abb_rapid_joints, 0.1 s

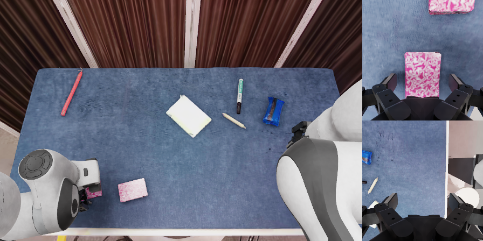R joints -1 -41 0 -153 0 112 45, 325 -256 311, -2 0 -100, -100 3 2, 85. L joints 10 7 0 -169 -2 176 41, 315 303 18, 0 0 -100, -97 -25 0, 85. Camera 181 -1 884, 40 0 -91, 1 -100 1
T_ROB_R: MoveAbsJ [-1.1,-40.6,0.4,-153.3,0.1,111.5,45.4], vmax, fine, tool0;
T_ROB_R: g_MoveTo 84.9;
T_ROB_L: MoveAbsJ [9.6,7.3,-0.3,-168.8,-1.6,176.2,41.0], vmax, fine, tool0;
T_ROB_L: g_MoveTo 84.7;

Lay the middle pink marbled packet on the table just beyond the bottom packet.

T_ROB_L: MoveAbsJ [9.2,4.2,0.0,-169.4,-1.2,173.7,40.6], vmax, fine, tool0;
T_ROB_L: g_MoveTo 84.5;
